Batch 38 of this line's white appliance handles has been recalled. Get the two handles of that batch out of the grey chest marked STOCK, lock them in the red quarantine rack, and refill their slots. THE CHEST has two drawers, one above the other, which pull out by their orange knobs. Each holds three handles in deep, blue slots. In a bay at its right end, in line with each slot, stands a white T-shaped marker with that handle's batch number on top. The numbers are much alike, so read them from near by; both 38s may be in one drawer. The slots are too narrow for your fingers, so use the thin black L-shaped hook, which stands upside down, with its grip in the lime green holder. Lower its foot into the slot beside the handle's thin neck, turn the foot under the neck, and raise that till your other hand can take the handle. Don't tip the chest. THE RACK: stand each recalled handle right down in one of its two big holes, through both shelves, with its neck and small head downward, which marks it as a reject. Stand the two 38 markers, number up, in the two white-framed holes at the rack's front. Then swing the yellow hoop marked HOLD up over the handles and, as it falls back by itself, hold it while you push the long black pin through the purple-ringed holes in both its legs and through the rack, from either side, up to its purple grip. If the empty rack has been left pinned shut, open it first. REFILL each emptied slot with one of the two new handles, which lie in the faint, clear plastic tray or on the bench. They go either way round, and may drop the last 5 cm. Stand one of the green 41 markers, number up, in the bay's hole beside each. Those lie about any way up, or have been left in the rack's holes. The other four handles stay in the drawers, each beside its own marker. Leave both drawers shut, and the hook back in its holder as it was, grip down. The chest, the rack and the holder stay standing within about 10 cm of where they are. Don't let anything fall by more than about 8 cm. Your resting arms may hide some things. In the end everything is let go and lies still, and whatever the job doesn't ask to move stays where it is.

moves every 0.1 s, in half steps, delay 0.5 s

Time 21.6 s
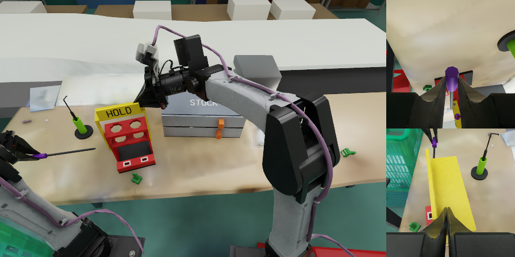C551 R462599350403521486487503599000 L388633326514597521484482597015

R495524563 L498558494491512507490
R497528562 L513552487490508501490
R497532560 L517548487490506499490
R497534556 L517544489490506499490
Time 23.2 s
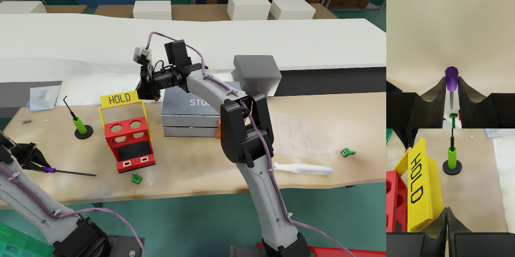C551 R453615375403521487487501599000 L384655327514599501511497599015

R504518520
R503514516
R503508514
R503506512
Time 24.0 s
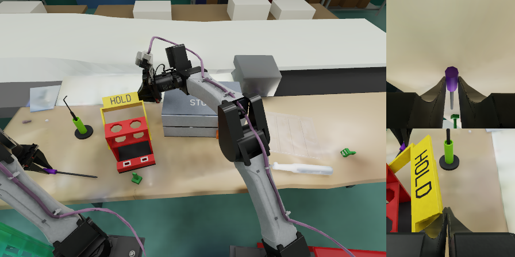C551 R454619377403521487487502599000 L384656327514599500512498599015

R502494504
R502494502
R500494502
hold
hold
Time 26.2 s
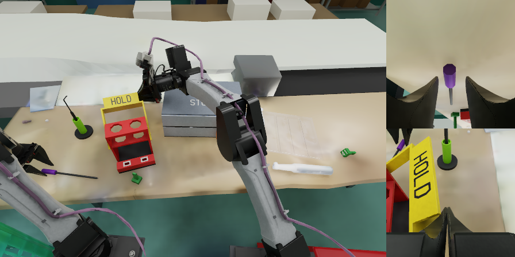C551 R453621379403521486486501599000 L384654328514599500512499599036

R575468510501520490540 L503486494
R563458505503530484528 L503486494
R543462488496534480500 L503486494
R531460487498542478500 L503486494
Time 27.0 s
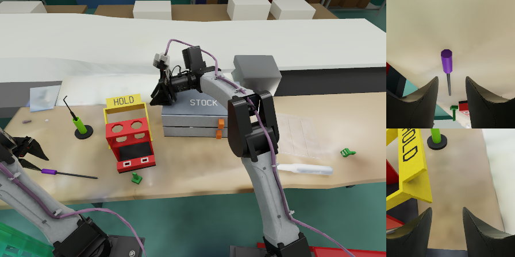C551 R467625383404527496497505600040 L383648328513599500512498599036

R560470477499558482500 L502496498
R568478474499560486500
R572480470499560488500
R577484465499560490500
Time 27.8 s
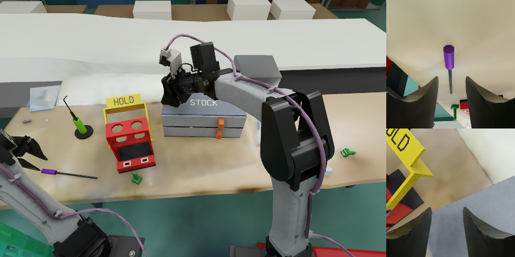C551 R481617377419545538543502590040 L384647327512599500512499599036

R568496470504546498500
R573502464504548500500
R563504463504540500500
R567500464508544501500
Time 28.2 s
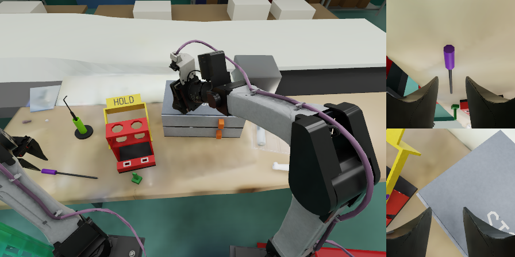C551 R493616371434549557565500576040 L384647327512599500512499599036

R573508460508548503500
R563510463506540501500
R567514466506544503500
R571520464510550503500
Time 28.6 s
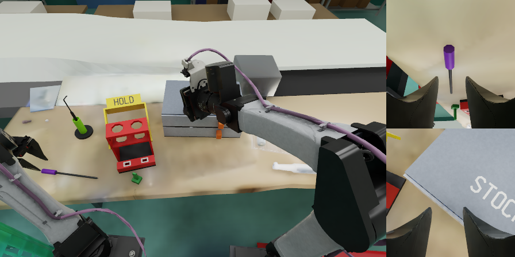C551 R502617366448549569579498561040 L384647327512599500512499599036

R581532457510556505500
R581534459511558507500
R564524473508546505500
R560524477508544505500
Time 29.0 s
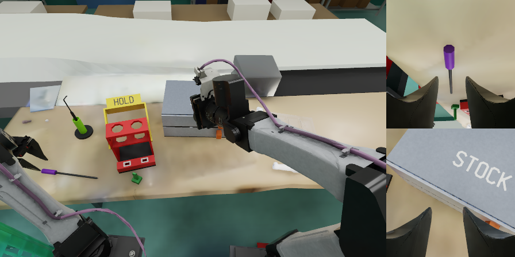C551 R511618361461547579589497546040 L384647327512599500512499599036

R555520481510540505500
R554524479510538505500
R548518480508532505500
R537514489506524503500
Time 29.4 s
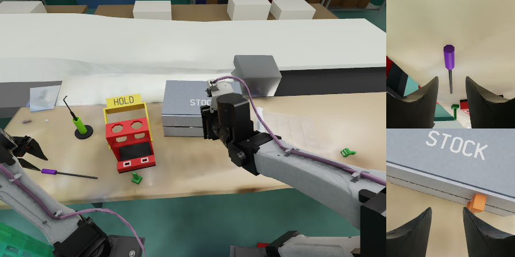C551 R521624356480542588597497523040 L384647327512599500512499599036

R528510498506518501500
R522508504504514502500
R522520504500512500500
R523520506500512500500
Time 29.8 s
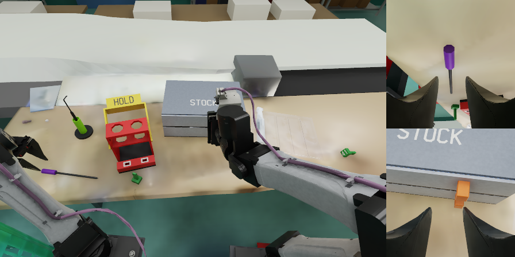C551 R525627355491538592599499510040 L384647327512599500512499599036

R521514508502512500500
R523510506502512500500
R522504502504510500500
R520498500504510502500
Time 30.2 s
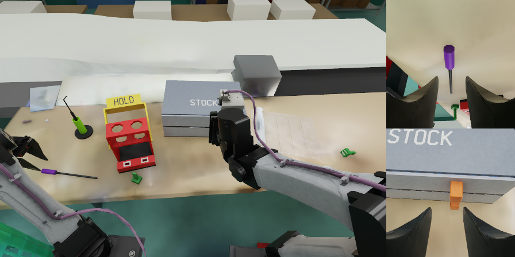C551 R527627356495536593600500506040 L384647327512599500512499599036

R520500498504510500500
R520502496502510500500
R520502496502510500500
R520504496500508500500
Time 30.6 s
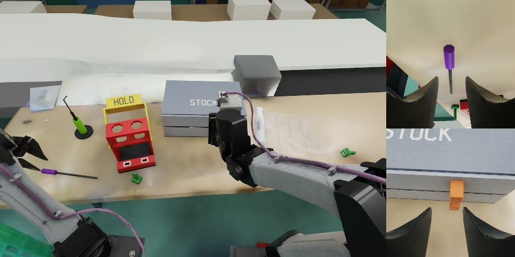C551 R527630357496537593600500505040 L384647327512599500512499599036

R516504495500506500500
R510502495
R504500496
R500496498
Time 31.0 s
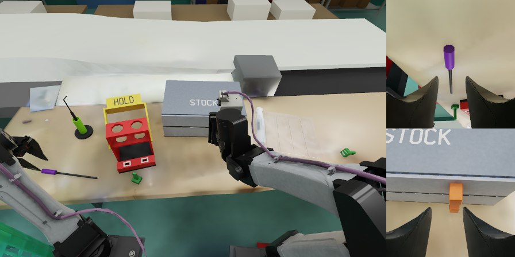C551 R527629358496536593600500504040 L384647327512599500512499599036

R500494498
R498494500
R498496500
hold
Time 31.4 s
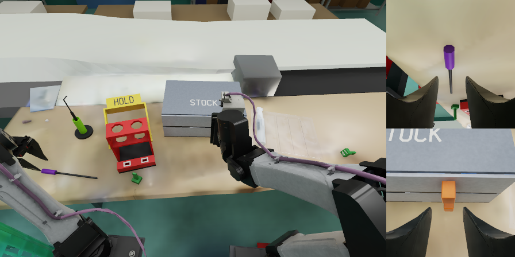C551 R529630357499536593600499501040 L384647327512599500512499599036

hold
R496488518504500502500
R491474535508500505500
R492480543506500503500
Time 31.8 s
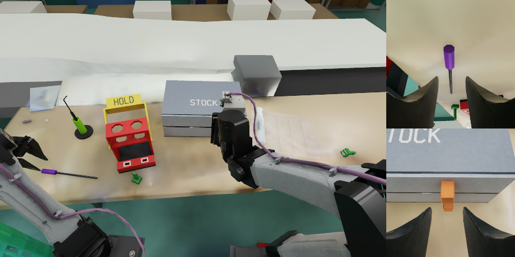C551 R529630357500536593600500500040 L384647327512599500512499599036

R490490547
R490496547502498502500
R488498543
R487494533502494502500
R488498521500494502500
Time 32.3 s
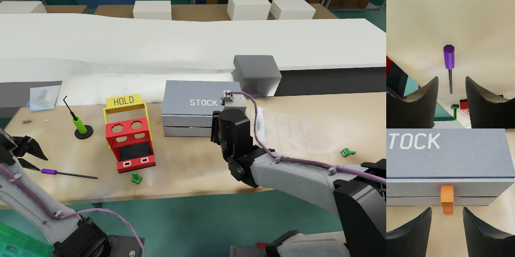C551 R530628360501533594600501499040 L384647327512599500512499599036

R489500513
R489506509498494500500
R493512507496494498500
R494518502496496498500
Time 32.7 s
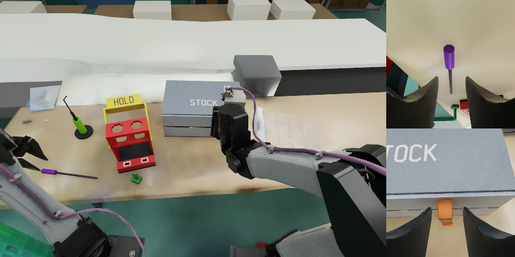C551 R530629364502533594600502497040 L384647327512599500512499599036

R494520500494496497500
R494520500494496497500
R494520500494496497500
R494522500494496497500
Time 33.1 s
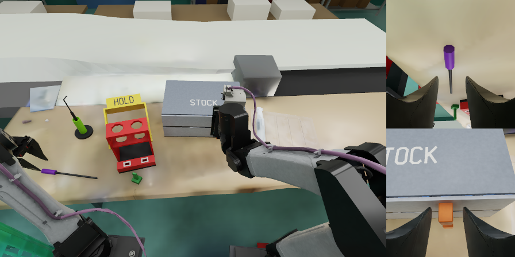C551 R530629364501532595600502498040 L384647327512599500512499599036

R494522500494496497500
R494520500494496497500
R494514500496496498500
R496506500
R496504500
hold
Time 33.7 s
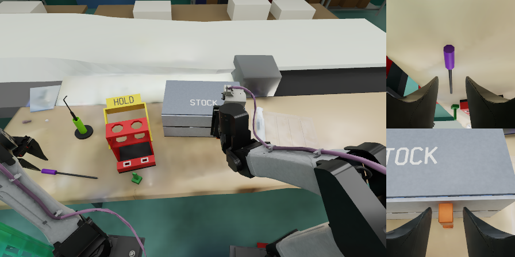C551 R530630365501533594600502498040 L384647327512599500512499599036

hold
hold
hold
R500498502500500500460
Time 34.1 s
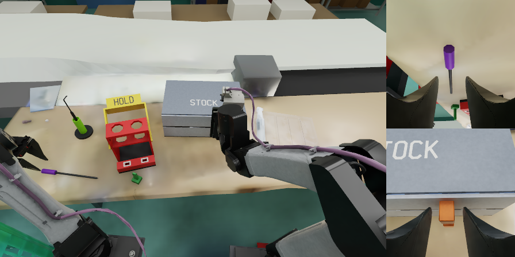C551 R529632364500534594600502499040 L384647327512599500512499599036

R500498502500500500460
R500498500500500500481
R500498502500500500482
R500498502500500500482
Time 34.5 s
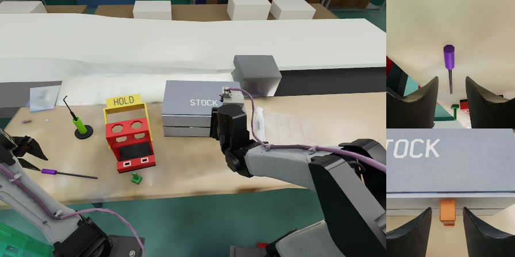C551 R529632364500535594600502500040 L384647327512599500512499599036

R500498502500500500482
R500498478
R498498456
R500500428
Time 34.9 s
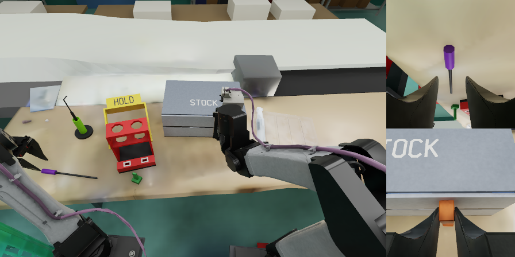C551 R530632364500535594600501500018 L384647327512599500512499599036

R502500407
R502500402
R502500404
R502500405
R502498409
R503498436
R501498446
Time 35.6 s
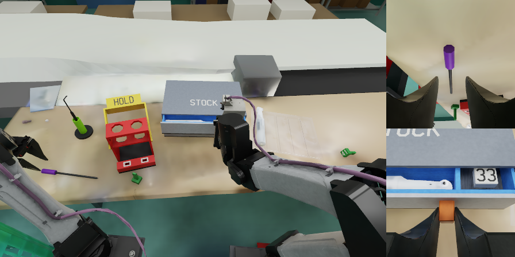C551 R530632354499536593600500501018 L384647327512599500512499599036

R502498450
R502498448
R502498456
R501498464
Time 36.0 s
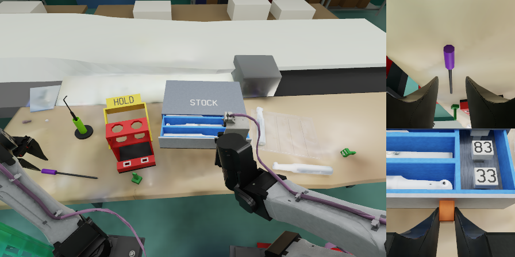C551 R530632338500536593600500500018 L384647327512599500512499599036

R501498470
R502498474
R502498476
R502498476504502504490
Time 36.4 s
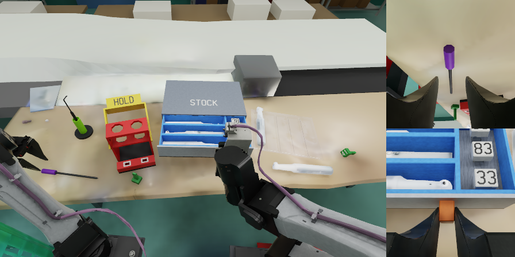C551 R530632332500536593600500500018 L384647327512599500512499599036

R502498476
R502498480
R501498486
R501498492
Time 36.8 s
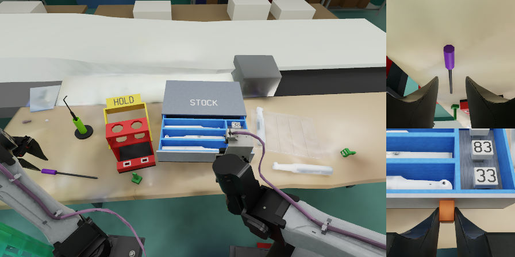C551 R530632327500536593600500500018 L384647327512599500512499599036

R501498494
R501498494
R501498494
R502498496
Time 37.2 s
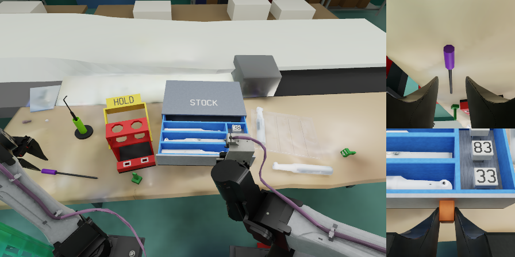C551 R530632325500536593600500500018 L384647327512599500512499599036

hold
hold
hold
hold
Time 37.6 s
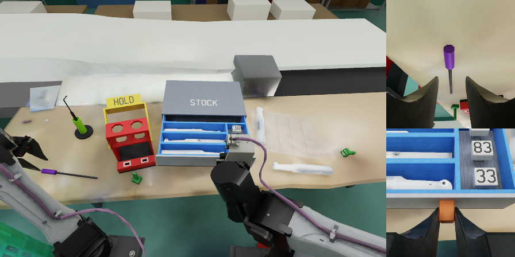C551 R530632324500536593600500500018 L384647327512599500512499599036

hold
R502498500500502500522
R502498500500500500522
R500500500500500500519
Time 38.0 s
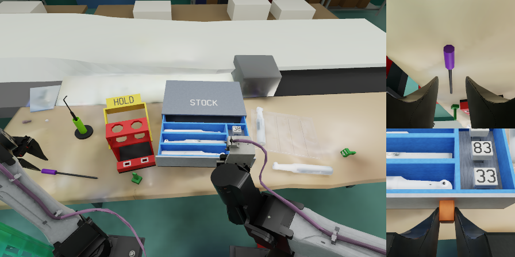C551 R530632324500535594600500500018 L384647327512599500512499599036

R500504500
R500506500
R500504500
hold
R496472494500498500500 L517498493500500502490
R493444487502498502500 L533496487500500504490
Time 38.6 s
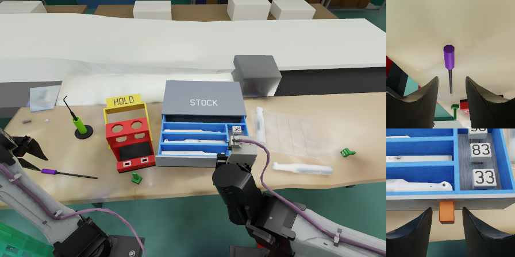C551 R530631324500534594600503499039 L384647327512599500512499599036

R485426491505498508500 L535490489500500506494
R490404519505502514500 L543478488503502512500
R503408538497506506500 L555476483505502516500
R508412546490504503500 L564478477501502514500
R507434558484496501500 L564478477501502516500
R508454570480490504500 L564482477501500516500
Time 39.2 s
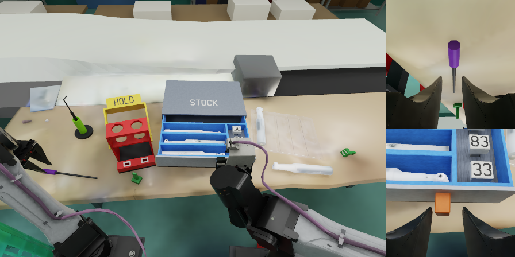C551 R530629321499537593600498501039 L389648325515599497513501599026

R506464574478486504500 L566484474501500516500
R502474576478482506500 L566486476501500516500
R502478578479480508500 L566486478501500516500
R505480580479482508500 L567486480501498516500
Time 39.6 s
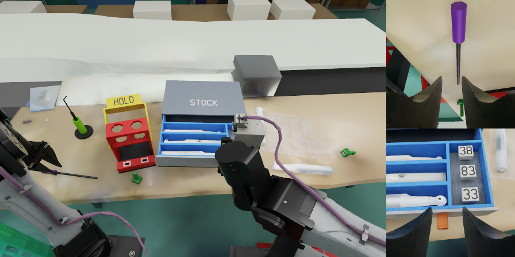C551 R532617327505539592600500495039 L399646322511599499515500599026

R502488576481482510500 L567486486503498516500
R500498572483484509500 L569486490505496516500
R501506564483486509500 L570488492505496514500
R496512545489488507500 L570488498507494513500
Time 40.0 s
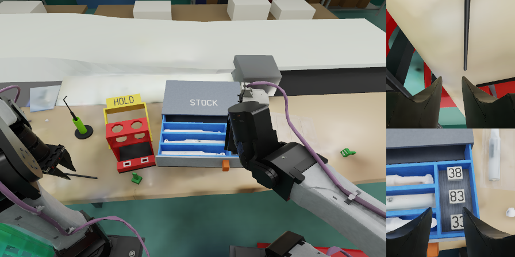C551 R538615339507551586600499493039 L413644318505600499519500598026

R492516527495488506500 L572488502507494513500
R491518517500490506500 L573488504507492511500
R495512510500494504500 L571488508509490511500
R498518500496494502500 L569488512509488511500
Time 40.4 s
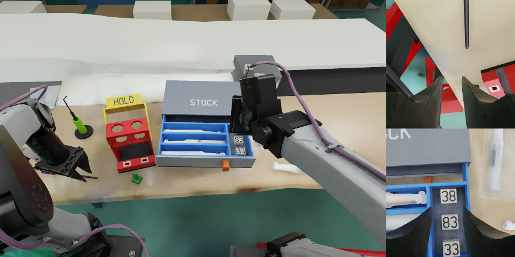C551 R541617351504562579600501495039 L426642316499600502523499597026

R500514500496496502500 L565488515509488511500
R500512500 L537490511507486509500
R500508502 L527496514509486509500
R500508502 L526500518511490509500
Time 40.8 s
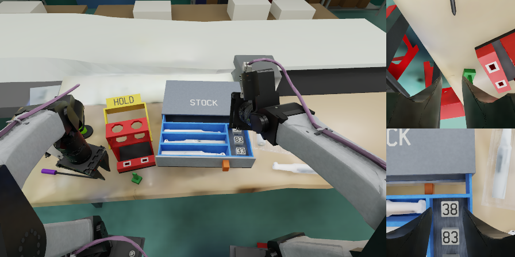C551 R541619356500564577600503498039 L440640317494600507527495596026

R500508500 L530502518511492507500
R498506500 L526504518509492507500
L517506513507492507500
L505512512504494506500
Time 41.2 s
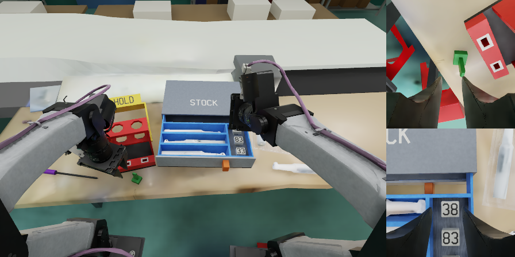C551 R541620355499564577600503499039 L452639318491599510528493596026

L497516510504494506500
L494522504500496506500
L494522500500496506500
L494522502
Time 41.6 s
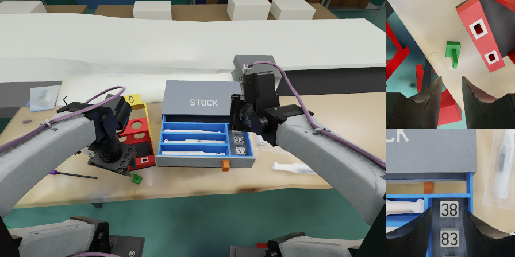C551 R541621355498565576600503499039 L458639320489599513527490596026

L494520502
L494514502
L494508500
L492504503
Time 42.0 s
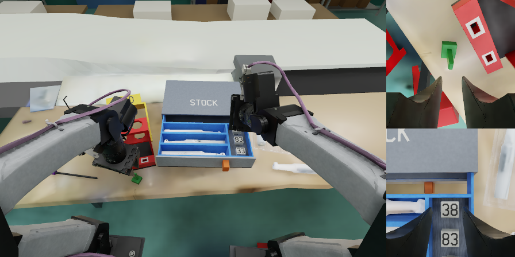C551 R541621355498565576600504500039 L459642321488598515525489596026

L492504503
L492504503
L492504503
L494504502
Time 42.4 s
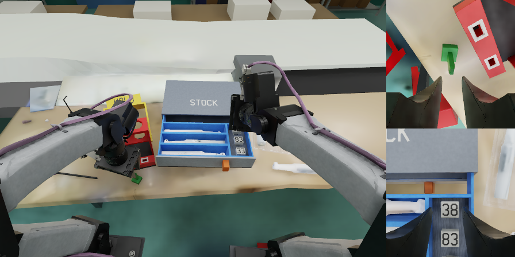C551 R541621356498565576600504500039 L459644321488598515525489596026

L496502502
hold
hold
hold
hold
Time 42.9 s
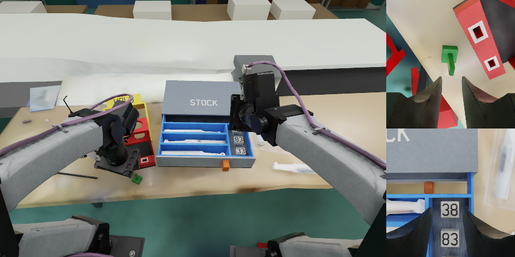C551 R541621356498565576600504500039 L459644321486598515525489596026

R502510500496500498500
R504518502494502497500
R504524502492502497500
R502522500492500497500
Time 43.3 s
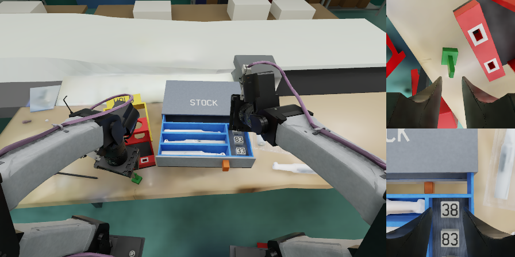C551 R541621356498565576600504500039 L458644321485598515524489596026

R504518500494500497500
R504510500
R502510500496500498500
R502512500496500498500
R502516500494500497500
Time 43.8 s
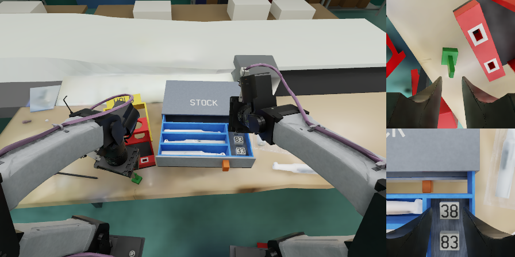C551 R541624356499567574600503499039 L459644321485598515524489596026

R502512498
R502506498
hold
hold
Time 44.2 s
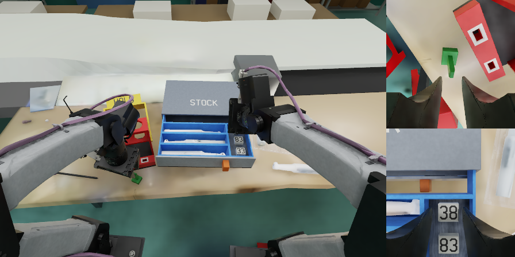C551 R541627356499569572600502499039 L459644321485598515524489596026

hold
R502500498500500498460
R502500500500502500460
R502500500500502500474
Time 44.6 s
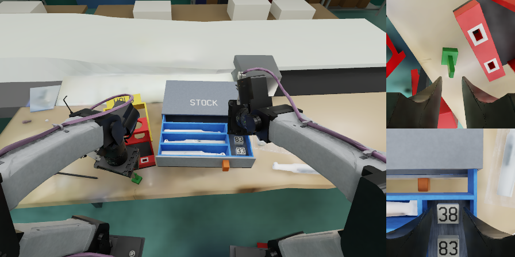C551 R541629356500571571600501499039 L459644321485598515524489596026

R502500500500502500474
R502500500500500500474
R502480500506500501490 L500484500503506512506
R502460498512500503490 L500470500506510522506
R502444496516502505490 L497470506511512531500
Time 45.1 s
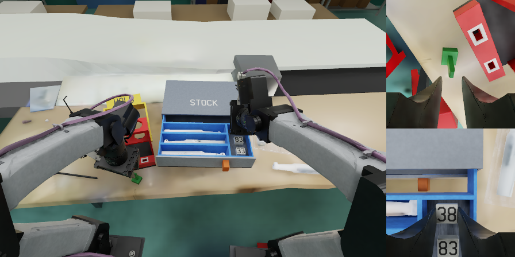C551 R541629356500571571600501499026 L459644321485598515524489596026

R502434496518502504490 L494472519517510533500
R502440496518500504490 L489480517517508531500
R502456500514500503490 L485482515512502523500
R500460500510500503490 L485490513510500519500
R500462502508500501490 L489496513509500515500
R500458502508502501490 L493500511509502513500
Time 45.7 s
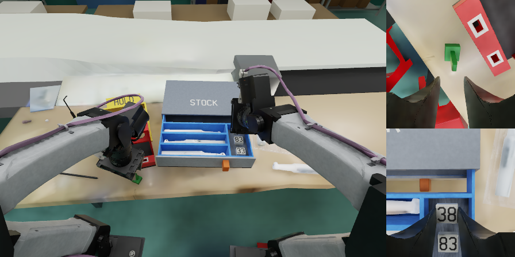C551 R541624355499567574600502499026 L460643320476595519534490593031

R499448508510502503490 L491502507507502513500
R497440512512500503490 L490508505505502514500
R497434514514500503490 L490512501505502514500
R497438512514500503490 L488514499503502514500
